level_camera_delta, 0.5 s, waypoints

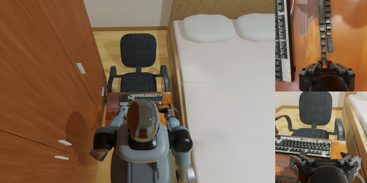R 215 1386 578, -14 60 79, 99 2 16, 104. L -121 1498 504, 0 98 19, 0 19 -98, 14. Camera 1526, -1 89 46, 100 1 0

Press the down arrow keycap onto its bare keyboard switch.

L511444586507500500495
